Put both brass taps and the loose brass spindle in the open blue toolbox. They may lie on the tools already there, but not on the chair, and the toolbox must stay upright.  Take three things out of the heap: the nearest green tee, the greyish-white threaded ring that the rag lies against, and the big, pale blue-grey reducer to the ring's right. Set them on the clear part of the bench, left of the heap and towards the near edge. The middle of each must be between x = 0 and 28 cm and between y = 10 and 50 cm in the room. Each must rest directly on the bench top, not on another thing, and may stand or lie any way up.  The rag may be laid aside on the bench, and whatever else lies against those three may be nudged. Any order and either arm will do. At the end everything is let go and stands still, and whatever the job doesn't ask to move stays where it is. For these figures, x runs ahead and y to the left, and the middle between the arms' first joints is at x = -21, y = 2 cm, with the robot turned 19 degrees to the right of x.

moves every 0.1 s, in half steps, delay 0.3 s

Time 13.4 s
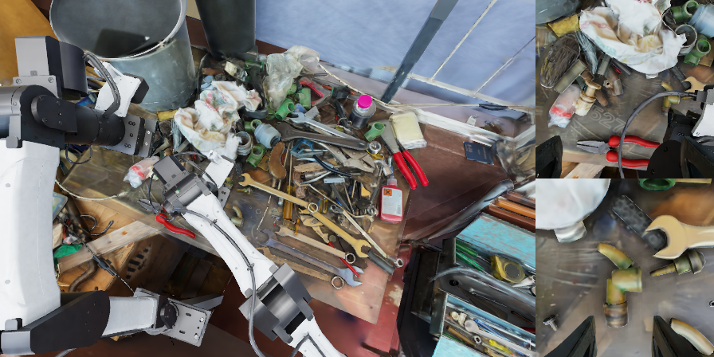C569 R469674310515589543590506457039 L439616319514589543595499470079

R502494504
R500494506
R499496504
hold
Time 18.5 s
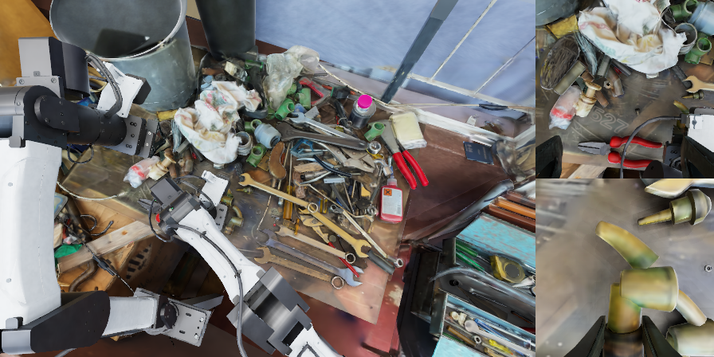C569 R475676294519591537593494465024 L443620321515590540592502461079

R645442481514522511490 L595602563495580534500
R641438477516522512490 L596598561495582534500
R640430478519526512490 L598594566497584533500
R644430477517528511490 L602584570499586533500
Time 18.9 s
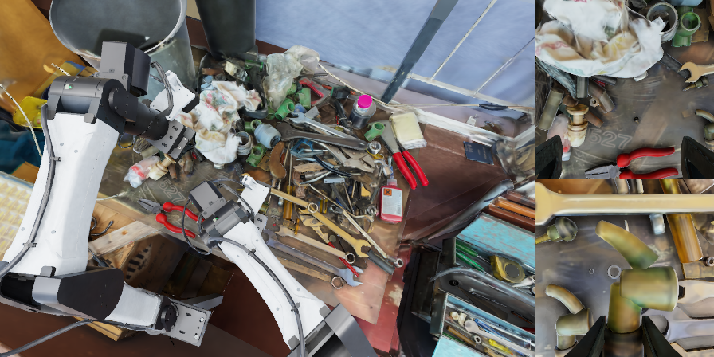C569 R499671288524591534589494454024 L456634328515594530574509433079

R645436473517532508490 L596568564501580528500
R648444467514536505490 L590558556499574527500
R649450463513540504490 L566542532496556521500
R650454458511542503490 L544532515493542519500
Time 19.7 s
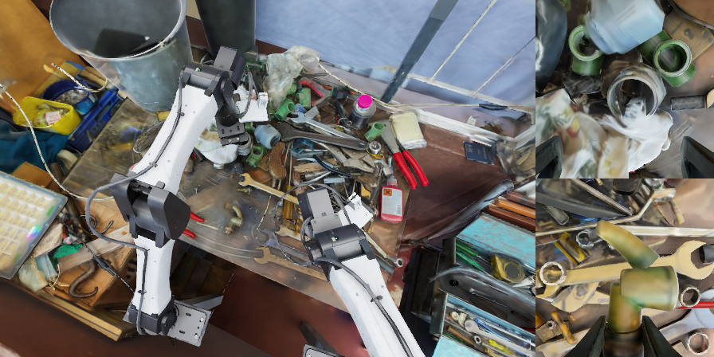C569 R549663275534590527563499422024 L481656348509597521514519403079

R643476434508548500490 L504504484493504504500
R641480430508548500490 L504504484493504504500
R640486426510548498490 L504502487494502503500
R637488426511546494490 L505504491
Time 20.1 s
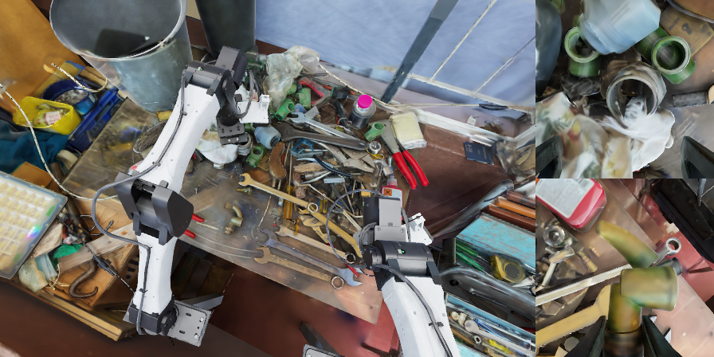C569 R578662263541590513532499405024 L481656346507598519511518402079

R633492425513544493490 L504506496
R631496423513542493490 L500504500
R631506421511540491490 L500502503
R631514421508540491490
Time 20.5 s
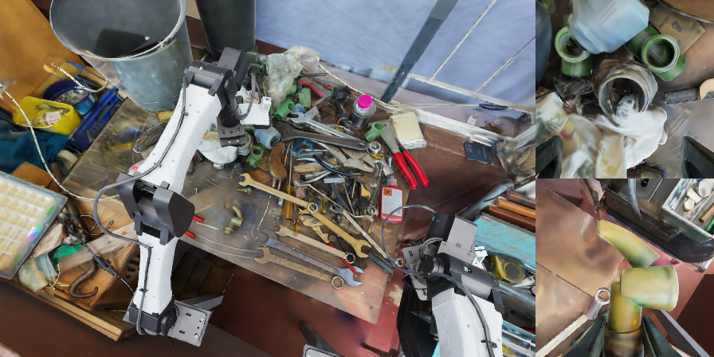C569 R597664249542591501506498400024 L482657345506598517510516402079

R631522421508536491490
R634524423510534490490
R643526432510528487490
R649526440510524484490
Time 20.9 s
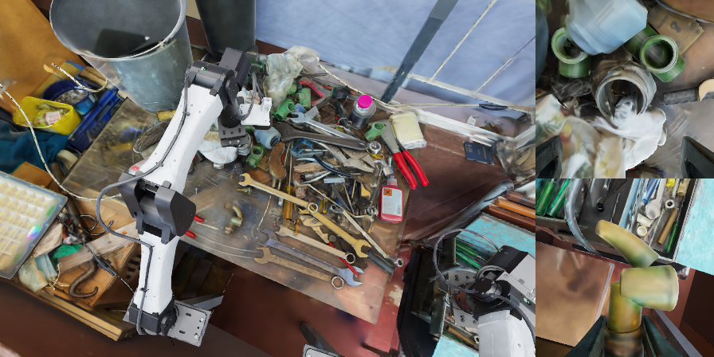C569 R617670233540591490480498402024 L482657345506598517510516402079

R657532454511518480490
R659536458511514477490
R648536470509508479490
R637532476508504477490
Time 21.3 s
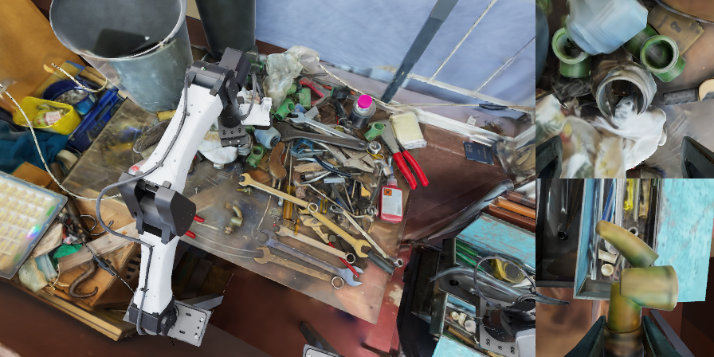C569 R635682218534592482462496407024 L482657345506598517510516402079

R611512488508500477490
R592496494507500479490
R568476501507498479490
R554466504507498481490
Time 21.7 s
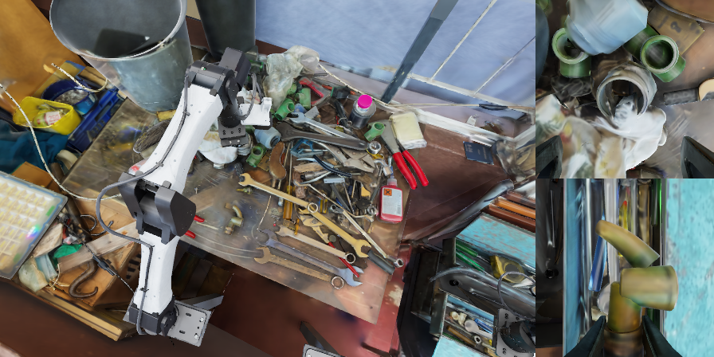C569 R650695212534592481457497410024 L482657345506598517510516402079

R543462505505500483490
R538464503505500486490
R537464502505500486490
R534466502505500486490
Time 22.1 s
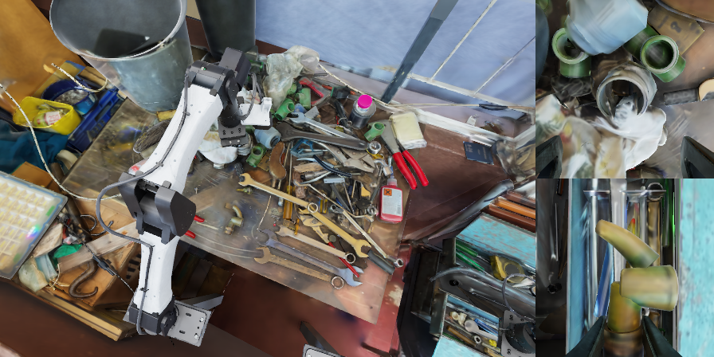C569 R654696212536591482458498409024 L482657345506598517510516402079

R528470502504502487490
R520476502504500490490
R514480503503500491490
R509484503
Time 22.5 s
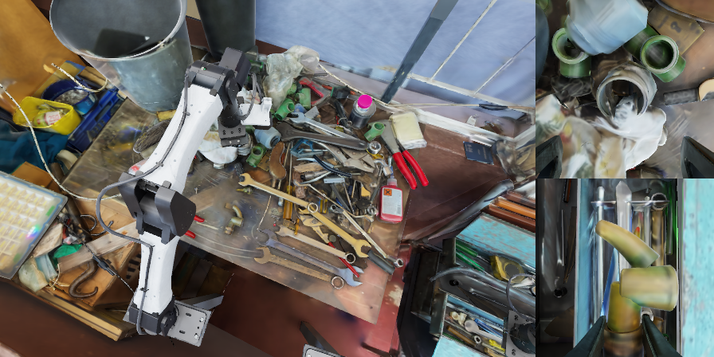C569 R657694212539590483458501409024 L482657345506598517510516402079

R504486501
R503488500
R500488500
R500490500
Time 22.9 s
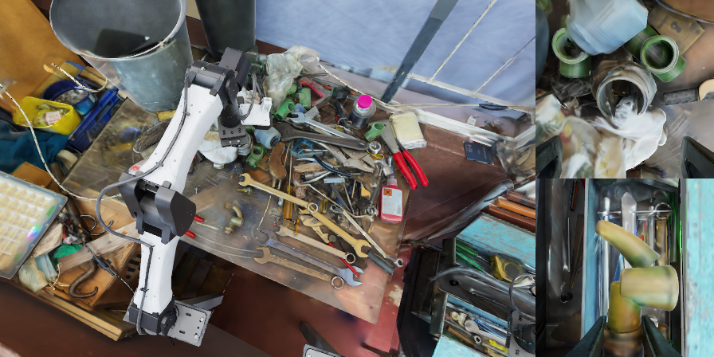C569 R659694212541590483458503409024 L482657345506598517510516402079

R500494500
hold
R496506499
R496506499
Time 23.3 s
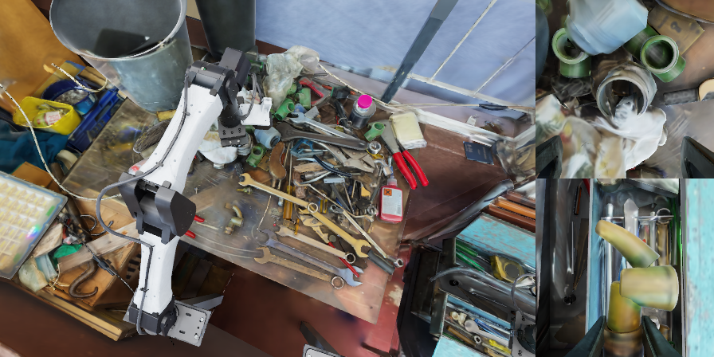C569 R659692212543589484458504409024 L482657345506598517510516402079

R496506499
R496506499
R496506499
R496506499
R496506499
R496506499
R494526494 L501524501
R494546492499502501490 L504546504
R495576487 L506568506
R498600484500504503490 L507560513
R498608487 L510546521510500496500
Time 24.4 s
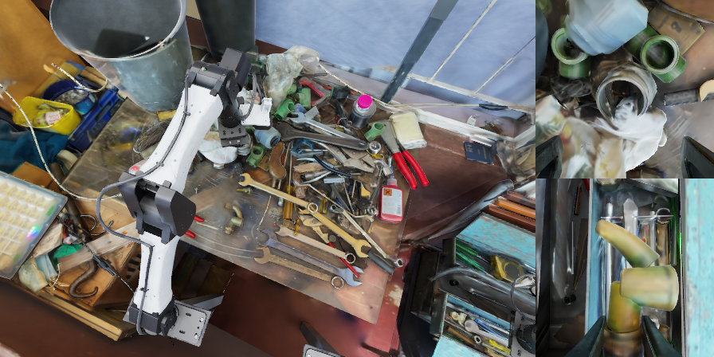C569 R658693212543589484458504409024 L482661345506599515510514401079

R498602490 L512538522511500497500
R504574498 L509530520510500496500
R510552504 L505526513506498497500
R507536504 L502518507
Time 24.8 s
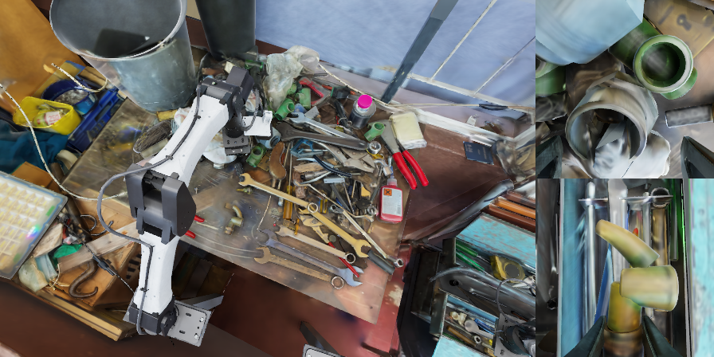C569 R657707209540590483456502410024 L483672346505599514509514401079

R501528501 L501512501
R497526500 L499510499
R493528499 L498510496
R490528499 L497510494
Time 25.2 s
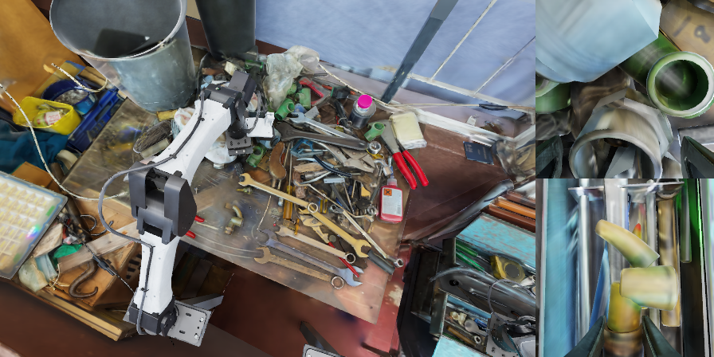C569 R659710210543588483456505410024 L484675348507598517510516402079

R490528499 L497510494
R490526499 L497508494
R493516499 L497504494
R497506500 L498502496
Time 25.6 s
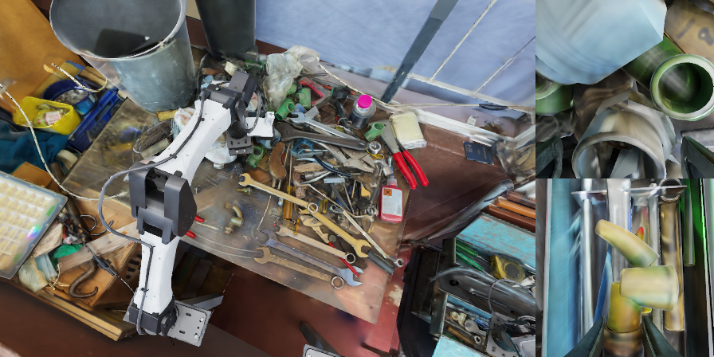C569 R659711210543589483456504410024 L484675348507598517510516402079

L498500496
hold
hold
hold
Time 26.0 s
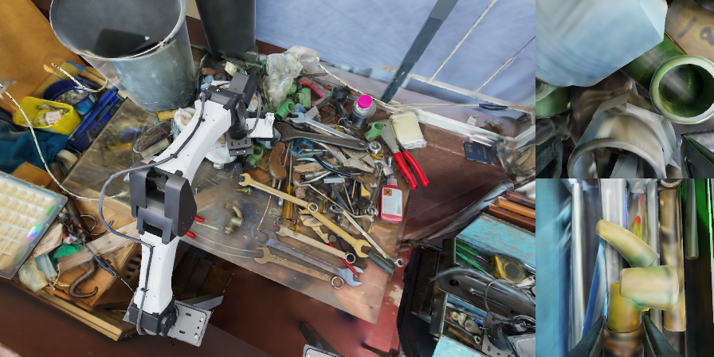C569 R658713210542589483456503410024 L484676348507598517510516402079

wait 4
R499500501500500500514 L499500499500500500460
R500500500500500500512 L499500499500500500460
R500500500500500500510 L499498499500500500460
L499498499500502500460
L499498499500502500460
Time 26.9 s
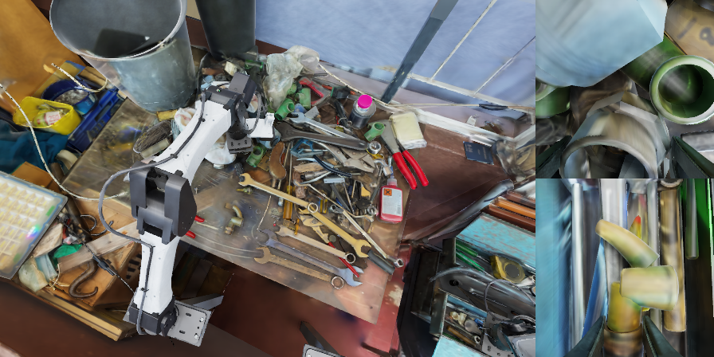C569 R658713210542589483456504410035 L484676348507598517510516402064

hold
R493484502 L503480494
R489468503 L507464493
R482432505 L510438484
R480394509 L514414480
R485370510 L516390474
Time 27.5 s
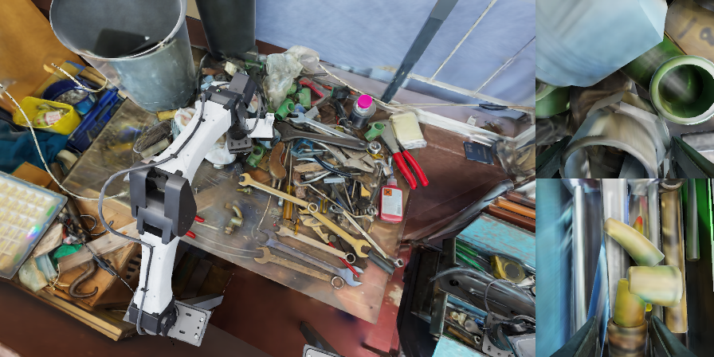C569 R657713210541589483456503410035 L484676347506598516510515402064

R483370512 L519374468508500497490
R480404512 L518382470508500497490
R482432510 L515392476511500497490
R490456507 L510422487511498497490
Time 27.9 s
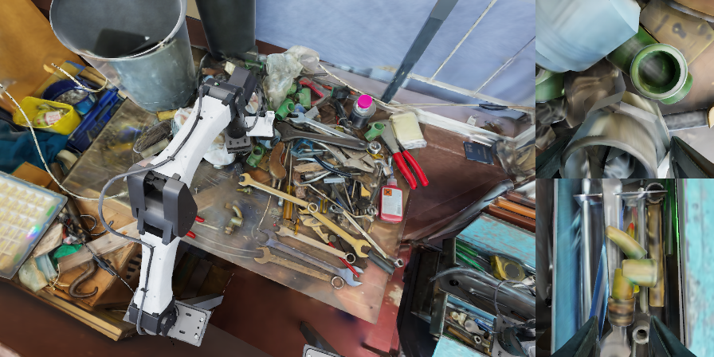C569 R656698210543589483456504410035 L484668343505599512510511401064

R496466507 L506448494510498498490
R503466506 L506458503510500498490
R509464508500502494500 L507460510511500497490
R512462508500502492500 L510460512513500495490
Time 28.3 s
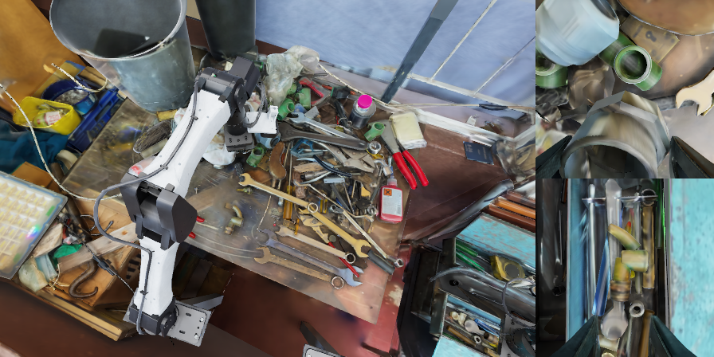C569 R652694210539590483456502410035 L485659339505599512510511401064

R513462510500502492500 L510464515514500497490
R512466508500502492500 L509472511511500497490
R509478503500502494500 L507480507508500497490
R503492497 L504482507507500498490
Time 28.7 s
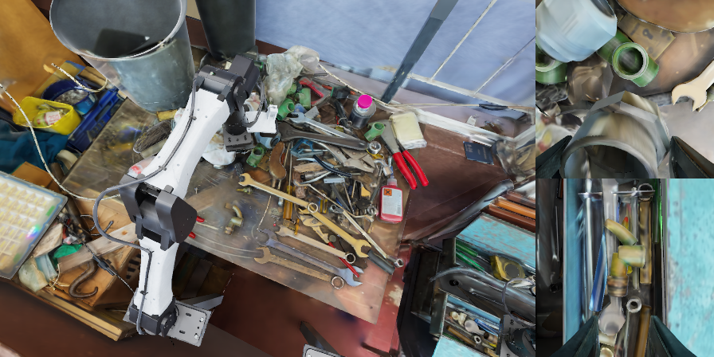C569 R652692211539590483456502410035 L485657339505599513510512401064

R498502496 L502484507506500497490
R499504499 L502490504
R499504499
hold
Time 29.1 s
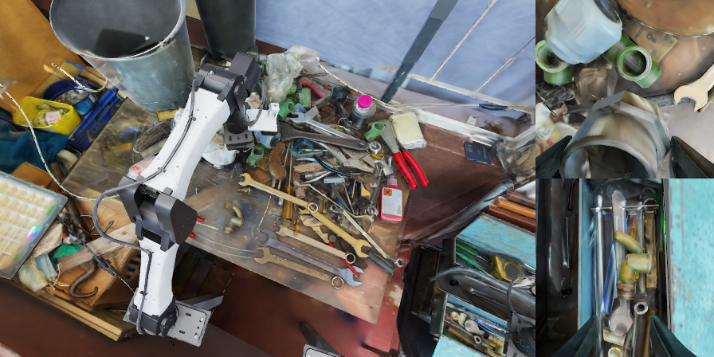C569 R653689211542589483456503410035 L486654340506599516510515402064

L500504500
L500506500
L500506500
L500506500
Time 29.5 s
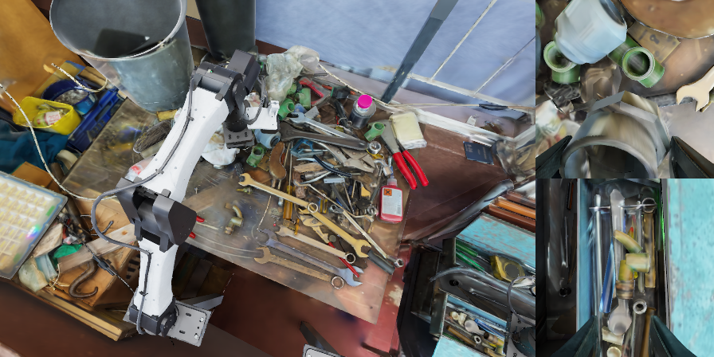C569 R653689211542589482456503410035 L486653340506598517510516402064

L500506500
L500506500
L500506497
L501506499
L488506483499496501490
L477504467499494501490
R485490507501498501500 L450500439500486500490
R468476516501496501500 L435486427507478498490
R433450533503490503500 L406488427511464497490
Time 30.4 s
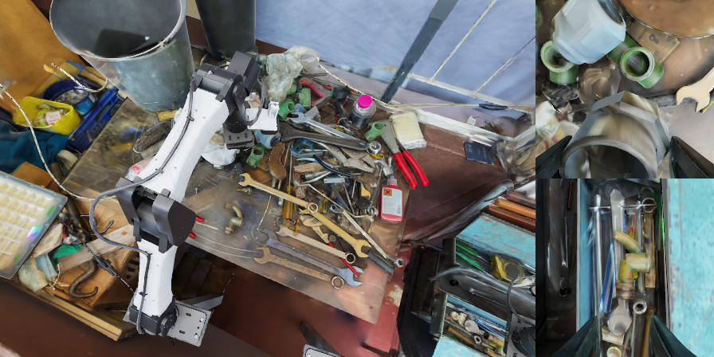C569 R653689211542589482455503411035 L484656337505599514511513401064

R404424549504486507500 L383496438513454498490
R380410562506482508500 L363518464511442500490
R367410570506478511500 L354536479510434501490
R350430576505472518500 L351548496509430503490
